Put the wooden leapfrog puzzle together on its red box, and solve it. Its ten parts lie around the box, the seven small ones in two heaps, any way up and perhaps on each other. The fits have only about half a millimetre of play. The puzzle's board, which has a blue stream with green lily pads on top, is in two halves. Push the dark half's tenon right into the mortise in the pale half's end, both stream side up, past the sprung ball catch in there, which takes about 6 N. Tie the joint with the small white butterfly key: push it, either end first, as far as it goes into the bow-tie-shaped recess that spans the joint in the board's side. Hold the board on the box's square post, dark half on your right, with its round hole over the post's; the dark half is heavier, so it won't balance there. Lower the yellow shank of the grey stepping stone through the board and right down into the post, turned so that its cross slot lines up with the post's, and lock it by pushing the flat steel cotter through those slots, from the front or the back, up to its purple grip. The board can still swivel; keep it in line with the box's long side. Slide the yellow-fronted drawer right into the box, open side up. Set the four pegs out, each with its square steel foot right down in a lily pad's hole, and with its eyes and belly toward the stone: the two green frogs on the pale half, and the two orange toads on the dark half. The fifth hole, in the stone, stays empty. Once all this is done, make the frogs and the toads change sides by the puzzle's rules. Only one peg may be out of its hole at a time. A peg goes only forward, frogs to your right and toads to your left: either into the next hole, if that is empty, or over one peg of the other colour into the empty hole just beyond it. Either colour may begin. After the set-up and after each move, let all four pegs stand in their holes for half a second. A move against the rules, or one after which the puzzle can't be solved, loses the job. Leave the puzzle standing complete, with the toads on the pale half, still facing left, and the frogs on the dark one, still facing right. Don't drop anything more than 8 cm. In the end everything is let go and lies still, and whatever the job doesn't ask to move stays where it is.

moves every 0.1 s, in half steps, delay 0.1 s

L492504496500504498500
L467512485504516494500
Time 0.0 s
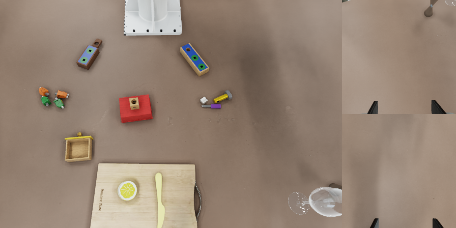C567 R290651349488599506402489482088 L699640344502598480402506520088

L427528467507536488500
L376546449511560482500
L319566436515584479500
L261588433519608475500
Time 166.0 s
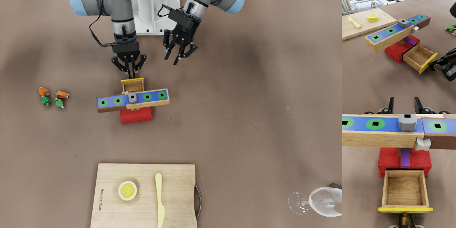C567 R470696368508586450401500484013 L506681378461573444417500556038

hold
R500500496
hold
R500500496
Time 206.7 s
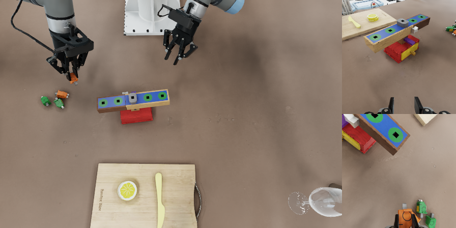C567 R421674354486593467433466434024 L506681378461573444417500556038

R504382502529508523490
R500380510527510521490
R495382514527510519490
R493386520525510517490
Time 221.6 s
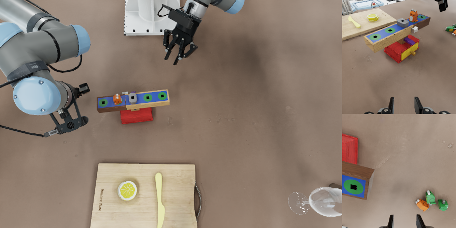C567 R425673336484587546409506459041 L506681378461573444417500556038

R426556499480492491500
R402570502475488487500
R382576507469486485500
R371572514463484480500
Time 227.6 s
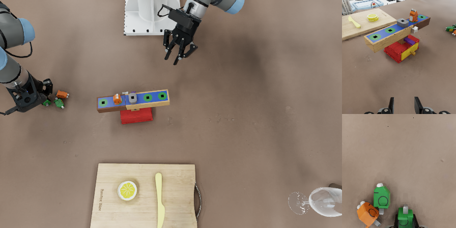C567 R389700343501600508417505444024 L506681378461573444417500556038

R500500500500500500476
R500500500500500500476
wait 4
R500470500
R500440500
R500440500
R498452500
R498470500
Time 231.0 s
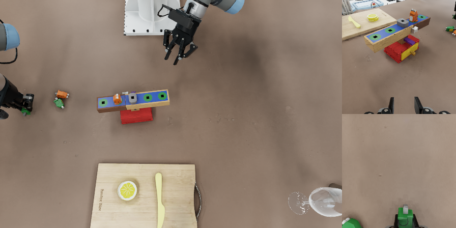C567 R378695331500600503400500496024 L506681378461573444417500556038

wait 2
R500504502
R500508502
R502510502
R502512500
R502512500
R502512500
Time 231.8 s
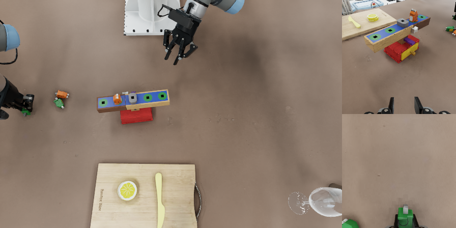C567 R377696332500600503400500496024 L506681378461573444417500556038

R504510500
R502510500
R502508500
R502508500502500500490
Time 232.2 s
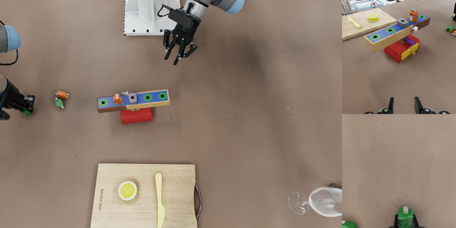C567 R377697332500600503400500496024 L506681378461573444417500556038

R504508500
R504508500
R504508500
R504508500
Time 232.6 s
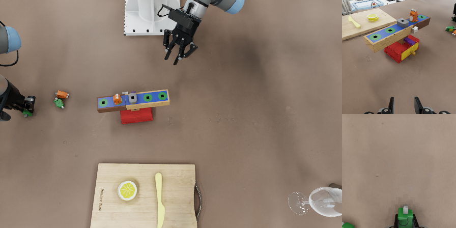C567 R377698332500600503400500496024 L506681378461573444417500556038

R504508500
R504508500
R504508500
R502506500
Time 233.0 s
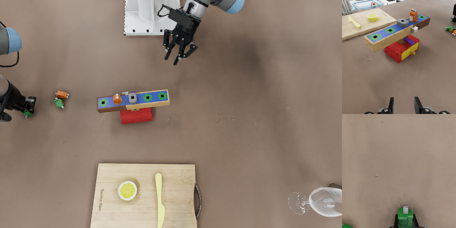C567 R377699332500600504400500496024 L506681378461573444417500556038

R502504500
hold
hold
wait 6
R500500500500500500518
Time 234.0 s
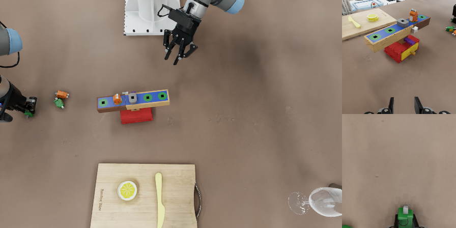C567 R377700332500600504400500496024 L506681378461573444417500556038

R500500500500500500518
R500500500500500500518
R500500500500500500518
R500500500500500500516
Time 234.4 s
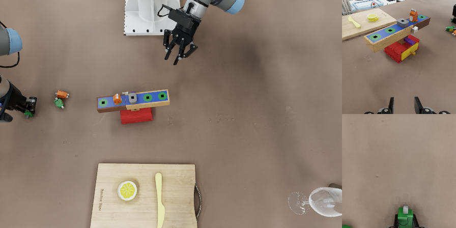C567 R377700332500600504400500496032 L506681378461573444417500556038

hold
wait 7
R500464500
R500430500
R500396500
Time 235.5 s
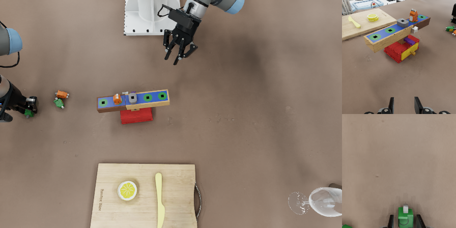C567 R378699332500600504400500496041 L506681378461573444417500556038

R498374500
R498398500
R498428500
R498458500
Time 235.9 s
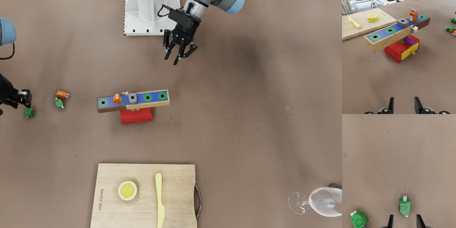C567 R378686331500600504400500496041 L506681378461573444417500556038

R498478500
R498490500
hold
R498504500
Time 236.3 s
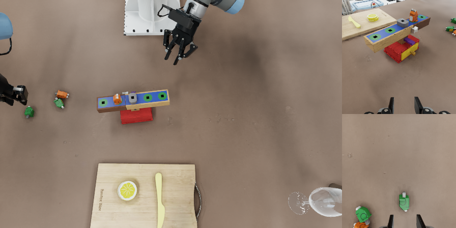C567 R378681331500600504400500496041 L506681378461573444417500556038

R500508500
R500508500
R500508500
R500506500
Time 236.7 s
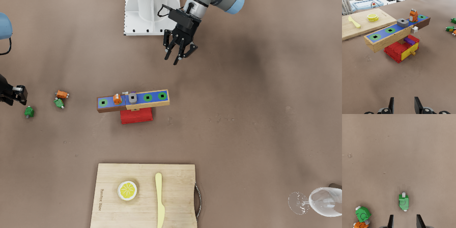C567 R377682331500600504400500496041 L506681378461573444417500556038

R500504500
hold
hold
hold
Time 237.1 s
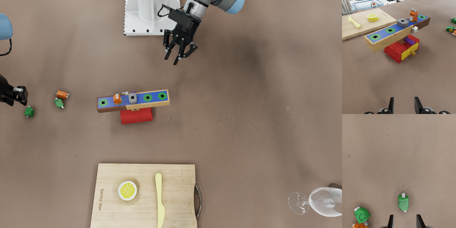C567 R377683331500600504400500496041 L506681378461573444417500556038

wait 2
R500502502
R496512504494498506500
R490524506484494509500
R486536507473492517500
R484544507461490520500
R486542507453490520500
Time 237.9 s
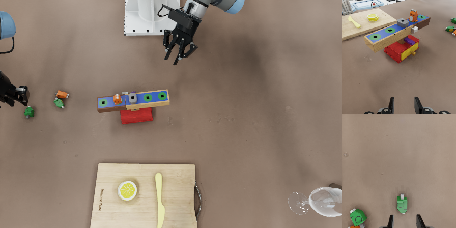C567 R376685332496600498400496494041 L506681378461573444417500556038

R490534506445490520500
R498522504441490515500
R506508504441492511500
R512496503446492506500
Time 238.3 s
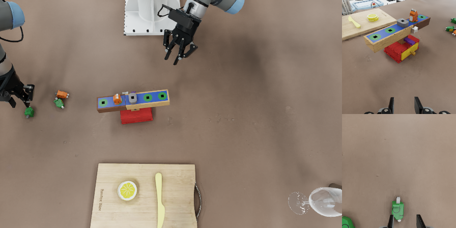C567 R375690332488596477401486492041 L506681378461573444417500556038

R514488505454494502500
R512486503464496500500
R508488502476498499500
R506492502486498499500
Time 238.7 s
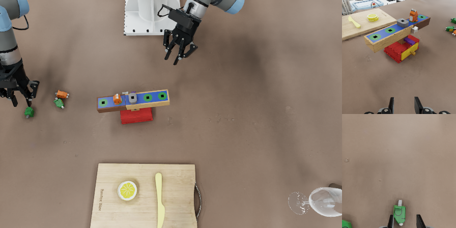C567 R377689333487589456402482492041 L506681378461573444417500556038

R502496502492498500500
hold
hold
hold
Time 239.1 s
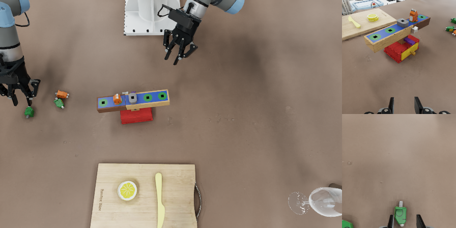C567 R377688333488587453402482492041 L506681378461573444417500556038

hold
hold
R500502498498500500500
R502506496492500498500
R502512492482500497500
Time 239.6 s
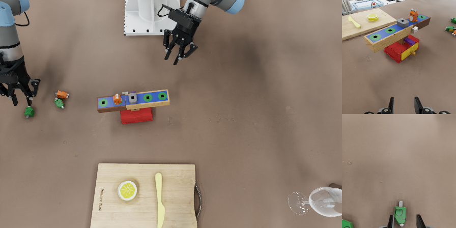C567 R377688333488587452402482492041 L506681378461573444417500556038

R502518490470498495500
R504520490458498492500
R504516492448498488500
R504508500443498481500
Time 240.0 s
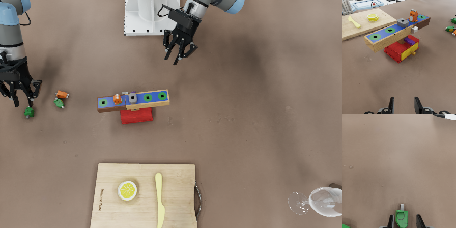C567 R378690332490582443402484493041 L506681378461573444417500556038

R502498508441498477500
R497488516443498473500
R495480520447500474500
R491476522455500476500
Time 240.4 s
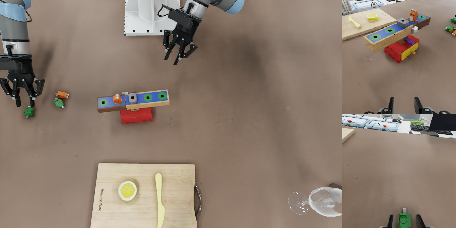C567 R378690333498564423400492496041 L506681378461573444417500556038

R491480520467500481500
R491486514479500487500
R494492508488500493500
R496496504494500496500
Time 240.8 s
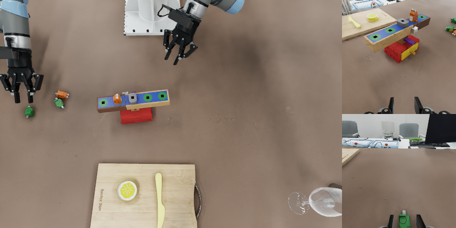C567 R377687335503553415400499496041 L506681378461573444417500556038

hold
hold
hold
hold
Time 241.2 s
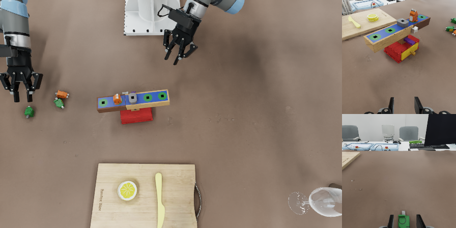C567 R377687335503552414400500496041 L506681378461573444417500556038

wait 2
R500512498
R500520498502500502500
R502528498504500502500
R504530498
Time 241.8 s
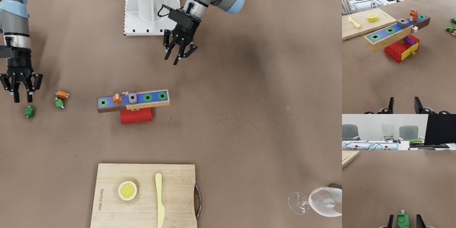C567 R377688335503552415400500496041 L506681378461573444417500556038

R504530496
R502528496504502500500
R502524496
R504520494
